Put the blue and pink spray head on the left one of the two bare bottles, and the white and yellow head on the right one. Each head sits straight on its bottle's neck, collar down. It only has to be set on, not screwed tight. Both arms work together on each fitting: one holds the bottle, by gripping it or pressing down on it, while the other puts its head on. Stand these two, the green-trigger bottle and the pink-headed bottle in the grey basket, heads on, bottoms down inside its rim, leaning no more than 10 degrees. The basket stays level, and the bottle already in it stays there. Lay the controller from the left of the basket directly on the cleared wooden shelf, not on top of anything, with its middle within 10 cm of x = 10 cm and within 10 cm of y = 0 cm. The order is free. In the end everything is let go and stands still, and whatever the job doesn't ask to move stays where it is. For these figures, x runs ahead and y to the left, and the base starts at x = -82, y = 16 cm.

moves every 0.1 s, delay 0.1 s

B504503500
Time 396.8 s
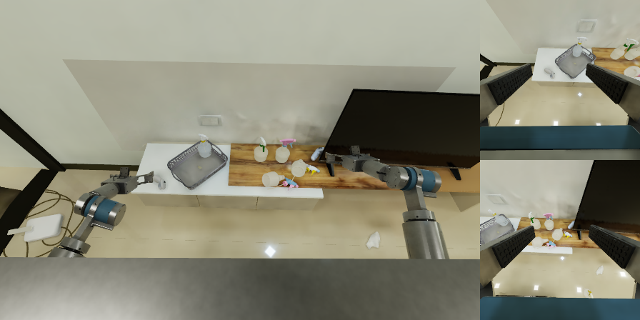C554 R599685395502568573600497499093e599636251 L396700385500570572600501500093e390638242 E500554

L499502499 B508505500
L499502499 B512508499
B515510499
B516512500
B516512500
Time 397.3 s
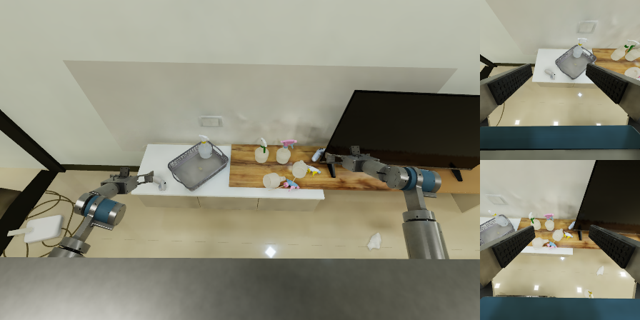C554 R598689395501568573600497501093e602639252 L396703381498570572600501502093e392641238 E500554

B516512500
B516512499
B516511499
B517511500
B517511500
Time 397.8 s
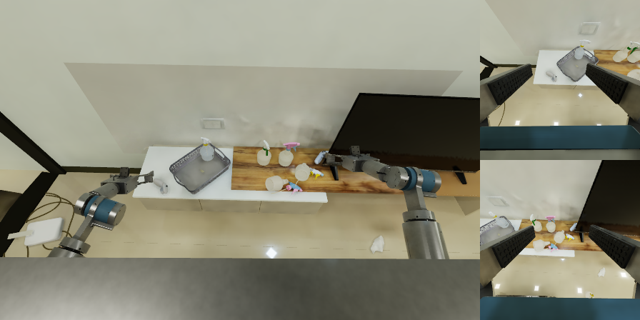C554 R600687395501568573600497501093e603638252 L398702382499570572600501501093e393640239 E500554

B516512499
B516512499
B516512500
B516512500
B516512500
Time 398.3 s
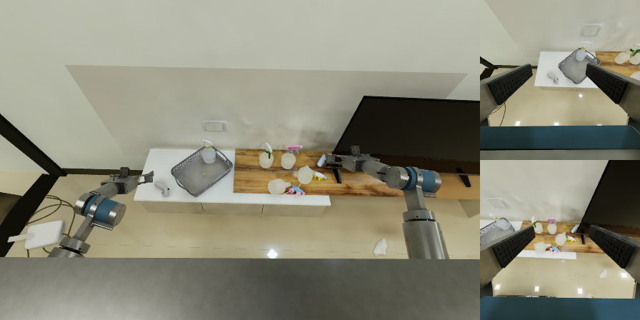C554 R603684395501568573600497502093e608634252 L401698380498570572600501502093e398636237 E500554

B516512499
B516511499
B517511499
B517511500
B517512500
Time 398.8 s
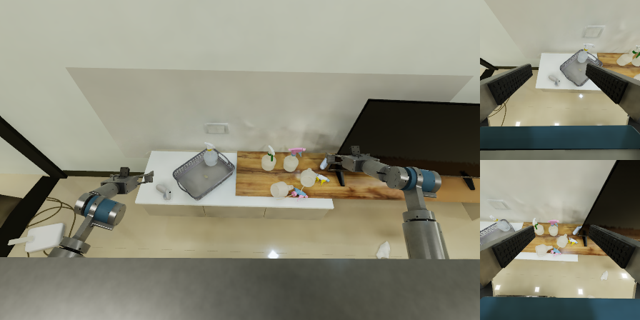C554 R600686395500568573600497502093e604637252 L397701379498570572600501502093e395639236 E500554

B516512500
B516512499
B516512499
B516511500
B516511500
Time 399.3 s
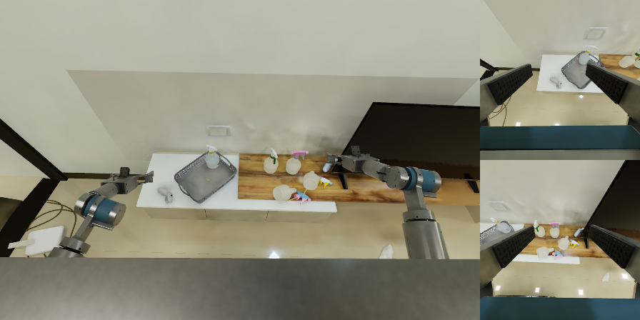C554 R600686395500568573600497503093e605636251 L398700378497570572600501503093e396638235 E500554

B516511499
B516512499
B516512499
B516512499
B516512499
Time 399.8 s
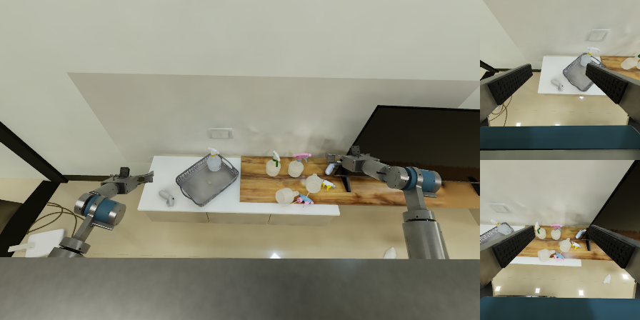C554 R599686394500568573600497502093e604637251 L397701379498570572600501502093e394639236 E500554

B516511499
B517511499
B517511499
B517512500
B516512500
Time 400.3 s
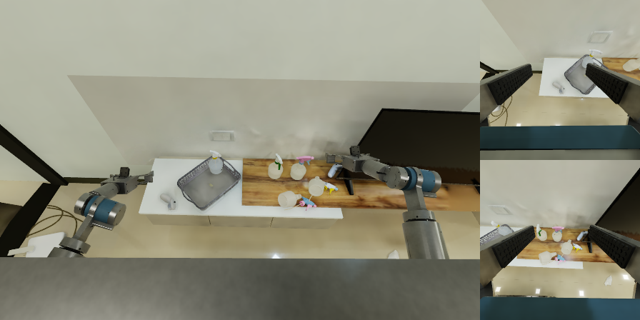C554 R599686395501568573600497501093e602636252 L397700382498570572600501501093e393638239 E500554

B516512499
B516512499
B516512499
B516512499
B516511500
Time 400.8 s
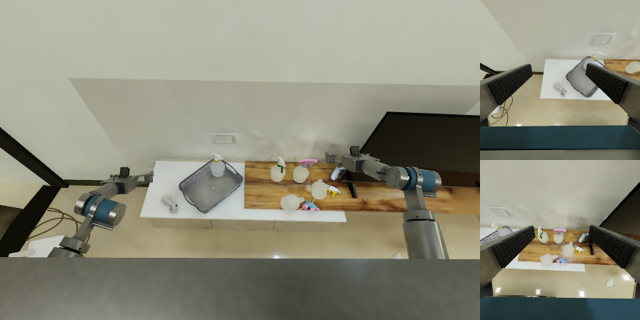C554 R604685390501568573600497501093e607635247 L401699376498570572600501502093e398637233 E500554

B516511500
B516511499
B516512499
B516512499
B516512499
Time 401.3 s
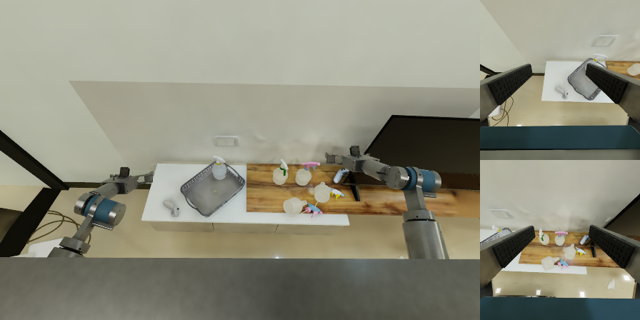C554 R601688395500568573600497502093e606638252 L399703379498570572600501502093e397640236 E500554

B517512499
B517511499
B517511499
B516511500
B516512500
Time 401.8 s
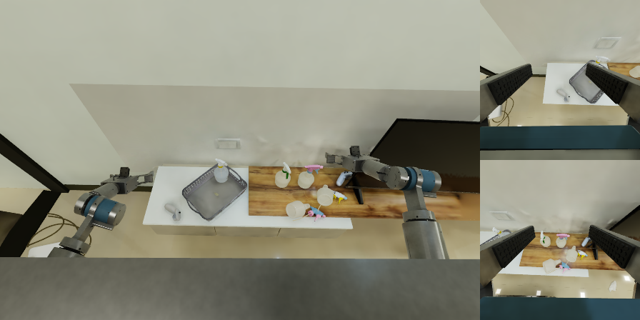C554 R602689393501568573600497501093e605639250 L399703379498570572600501501093e396641236 E500554

B516512499
B516512499
B516512499
B516512499
B516511499
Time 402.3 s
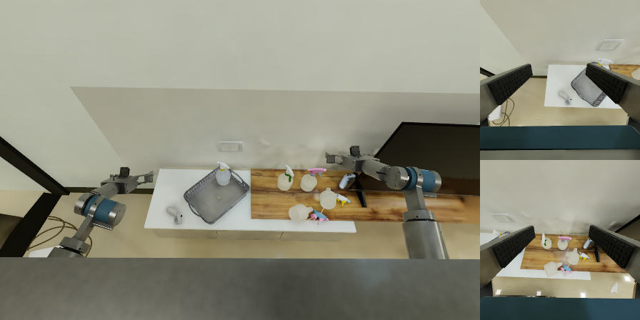C554 R602685395501568573600497501093e605636252 L400700382499570572600501501093e395638240 E500554

B516511499
B516511499
B516512500
B516512500
B516512499
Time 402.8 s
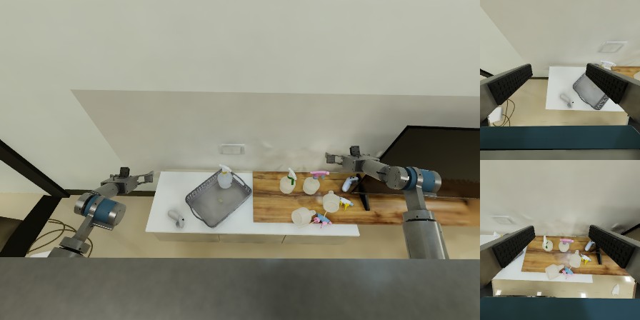C554 R598687395501568573600497501093e601637252 L396701382499570572600501501093e391639239 E500554

B517512499
B517511499
B517511499
B516512500
B516512500
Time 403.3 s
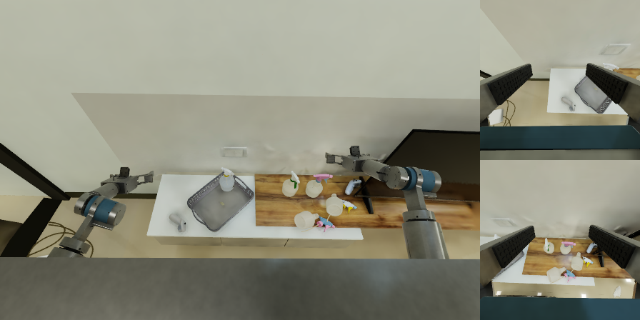C554 R601685390501568573600497501093e604635246 L398699376498570572600501501093e395637233 E500554

B516512499
B516512499
B516511499
B516511499
B516511499
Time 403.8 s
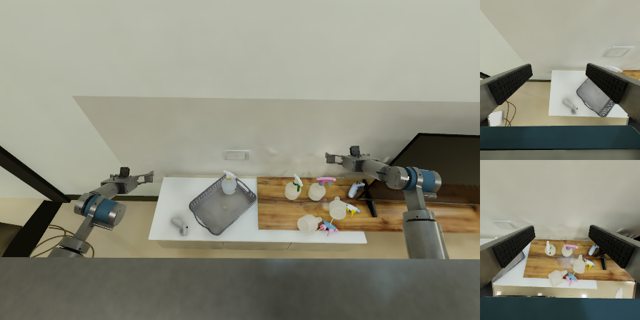C554 R602685396501568573600497502093e606636253 L399700380498570572600501502093e397638237 E500554

B516512499
B516512499
B516512500
B516512500
B516512499
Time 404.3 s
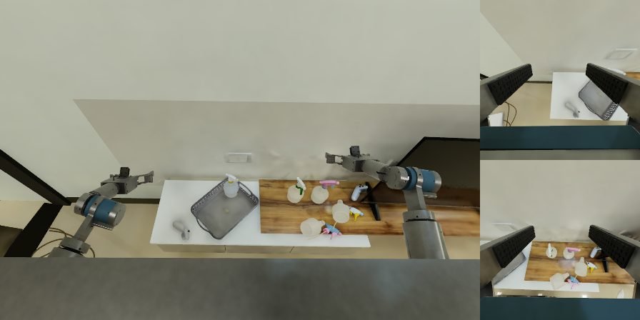C553 R604685398501568573600497501093e607635254 L402699385499570572600501501093e397637242 E500554

B517511499
B517511499
B517511499
B516512499
B516512499
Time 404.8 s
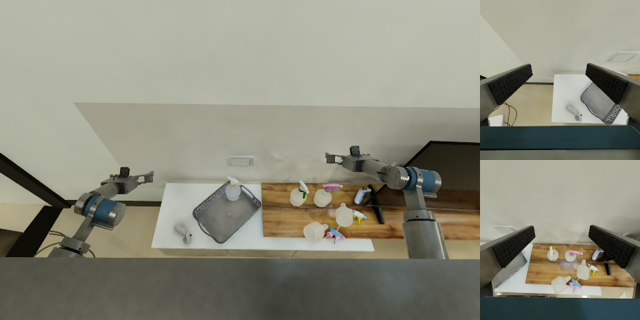C554 R600686397501568573600497502093e604637254 L397701383498570572600501502093e394639240 E500554

B516512499
B516512500
B516511500
B516511499
B516511499
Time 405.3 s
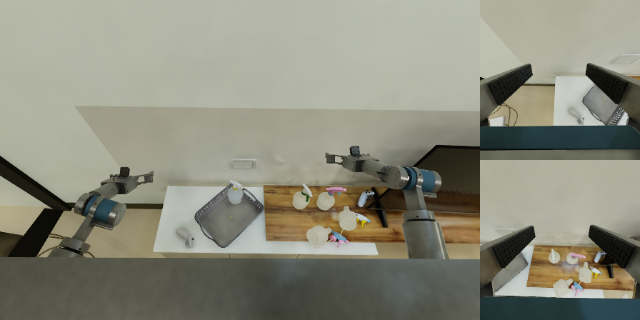C553 R598686393502568573600497501093e600637250 L396701380499570572600501501093e391639237 E500554

B516512499
B516512499
B516512499
B517512499
B517512499
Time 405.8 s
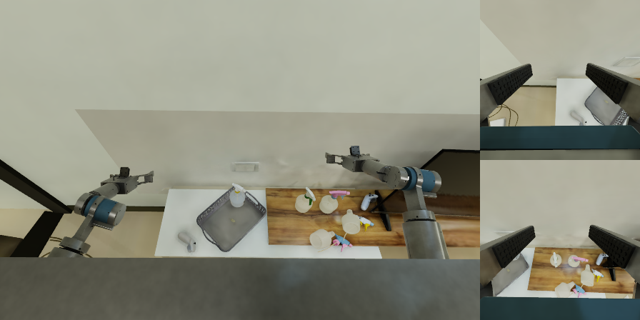C554 R602687394501568573600497501093e605638251 L400702382499570572600501501093e395640239 E500554

B516512499
B516512500
B516511500
B516511499
B512508499
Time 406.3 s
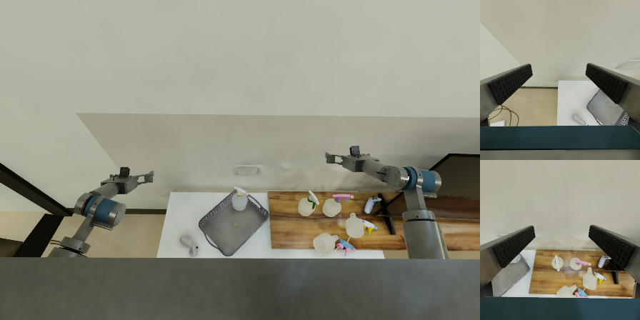C554 R603683398500568573600497502093e608634255 L401698383498570572600501502093e398636240 E500554

B508506500
B504504500
hold
hold
hold
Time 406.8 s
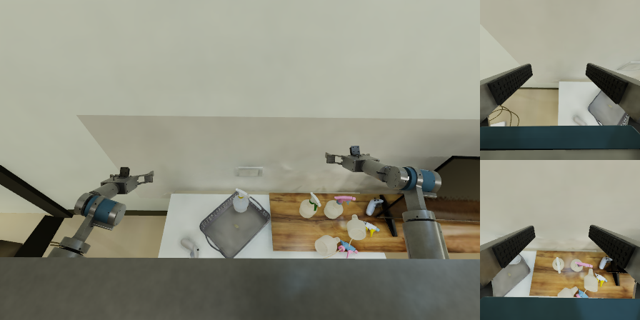C554 R601687392502568573600497500093e603638248 L399702379499570572600501501093e394640236 E500554

hold
R500507500e500507500 L500507500e500507500
R500514500e500514500 L500514500e500514500
R500518500e500518500 L500518500e500518500
R500518500e500518500 L500518500e500518500
R500517500e500518500 L500518500e500518500
R500517500e500518500 L500518500e500518500
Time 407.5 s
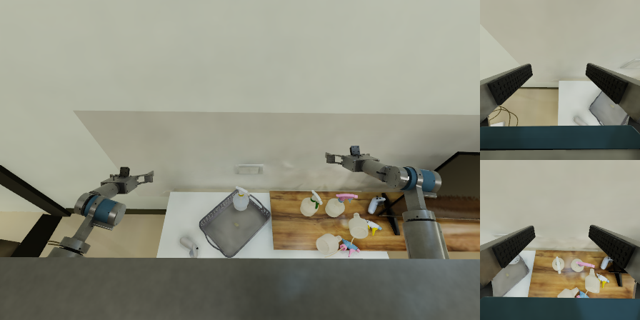C554 R604689390501568573600497501093e607640247 L401703377499570572600501501093e397642234 E500554

R500518500e500518500 L500518500e500518500
R500518500e500518500 L500518500e500518500
R500518500e500518500 L500518500e500518500
R500518500e500517500 L500518500e500517500
R500518500e500518500 L500517500e500518500
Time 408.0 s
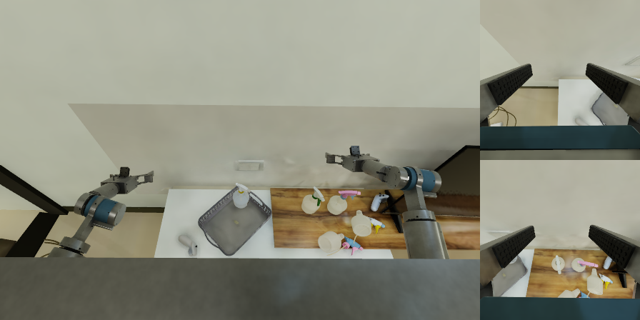C554 R599690393501568573600497502093e603641250 L397705379498570572600501502093e394643236 E500554

R500518500e500518500 L500517500e500518500
R500518500e500518500 L500519500e500518500
R500518500e500518500 L500518500e500518500
R500518500e500518500 L500518500e500518500
R500518500e500518500 L500518500e500518500
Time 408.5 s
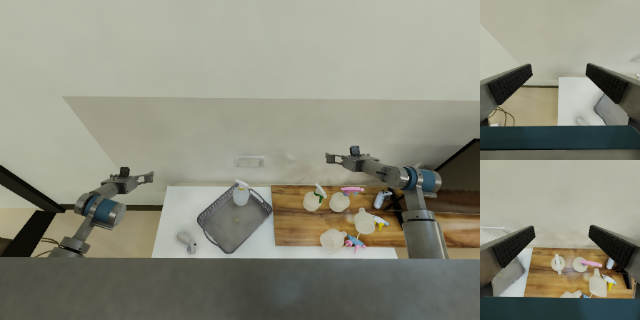C554 R597690393500568573600497503093e602641250 L394705376497570572600501503093e393643233 E500554

R500518500e500518500 L500518500e500518500
R500518500e500518500 L500518500e500518500
R500518500e500517500 L500518500e500517500
R500518500e500518500 L500518500e500517500
R500517500e500518500 L500518500e500518500
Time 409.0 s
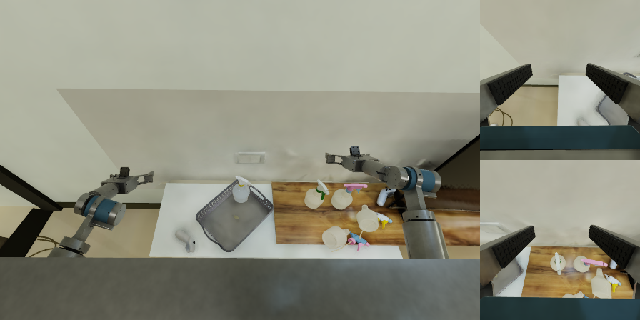C554 R599688395501568573600497502093e603638252 L396702381498570572600501502093e393640238 E500554

R500518500e500518500 L501518500e500518500
R500518500e500518500 L501518500e500518500
R500518500e500518500 L500518500e500518500
R500518500e500518500 L500518500e500518500
R500518500e500518500 L500518500e500518500
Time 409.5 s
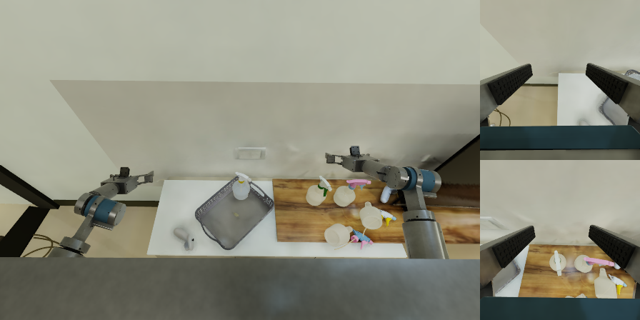C555 R601689393501568573600497501093e605639250 L399704379498570572600501502093e395641236 E500554

R500518500e500518500 L500518500e500518500
R500518500e500518500 L500518500e500518500
R500511500e500512500 L500512500e500512500
R501506500e500506500 L500506500e500506500
R500503499e500503500 L500502500e500503500
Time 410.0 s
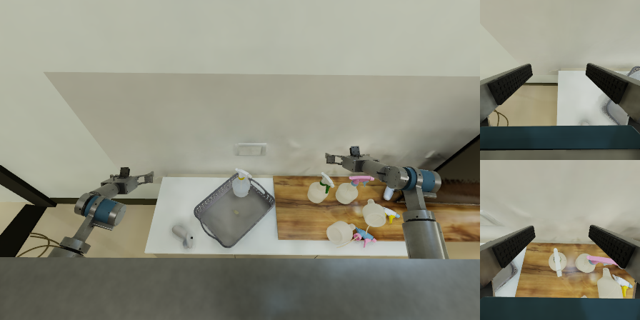C554 R605690392501568573600497501093e608640249 L403705378498570572600501501093e399642236 E500554

R500503500e500504500 L500502500e499504500
R500503500e500505501 L500503500e499505500
R500503500e500506500 L500503501e500506500
R500504500e500505500 L500504500e500505500
R500502500e501504500 L500503500e500504500
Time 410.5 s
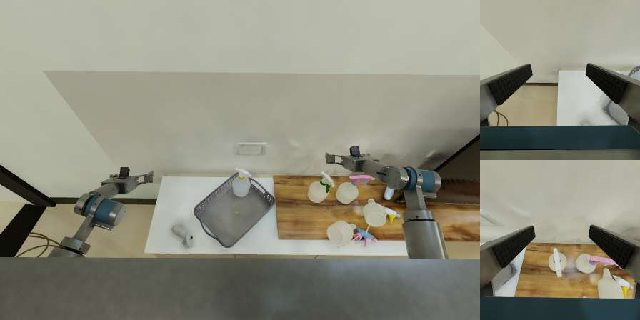C554 R605690392501568573600497501093e608640249 L403705379498570572600501501093e399642236 E500554

R500502500e501505500 L500503500e500505500
R501503500e500506501 L500503500e500506500
R501504500e500504500 L500503500e500505500
R500503500e500503500 L500503500e500503500
R500503500e500504500 L500503500e500504500
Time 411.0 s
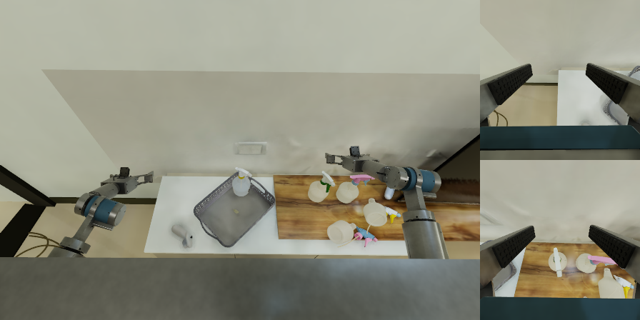C554 R605690392501568573600497501093e608640249 L403705379498570572600501501093e399642236 E500554

R500503500e500505501 L500502500e500505500
R500502500e500506501 L500502501e499506501
R500502500e500504500 L500503500e499504500
Re501502500 Le500502500
Re501502500 Le500502500
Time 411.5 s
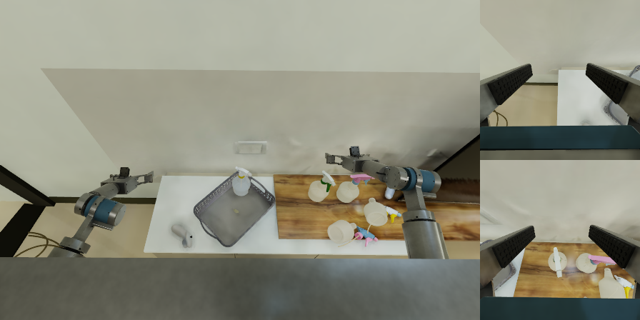C554 R600688400501568573600497501093e603638256 L398702387498570572600501501093e394640244 E500554

Re500502500 Le500502501
Re500502500 Le500502501
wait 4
R500503494500500500462
R499506487501500500462
R499515474501499501473
R499524463501499502492
R498534459502499501500
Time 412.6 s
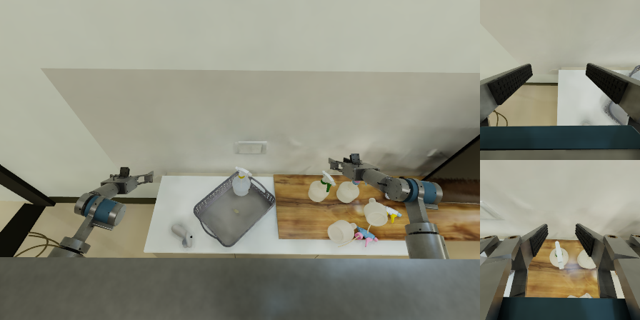C554 R599692392500567574600498502052e604639248 L398702387498570572600501501093e394640244 E500554

R497542457502499501500
R497546466502499501500
R497548474
R498540488501499501500
R498533500
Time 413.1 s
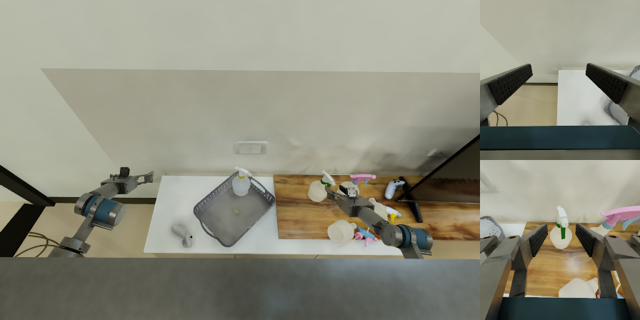C554 R598714374497565576600500503053e607638230 L398702387498570572600501501093e394640244 E500554

R499521506
R499508509
R500504505
R500502501
R500501500
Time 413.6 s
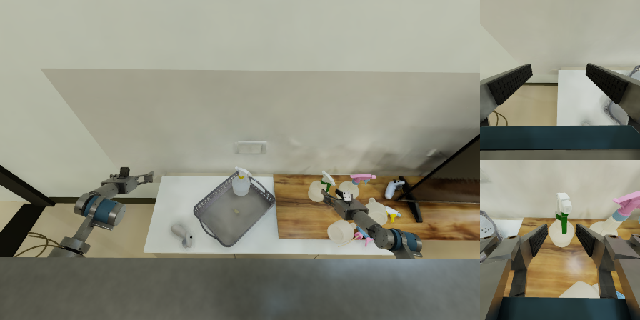C554 R598722376497565576600500504053e609638234 L398702387498570572600501501093e394640244 E500554

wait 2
R500504505
R500506510
R499511518
R498517525
R498517527
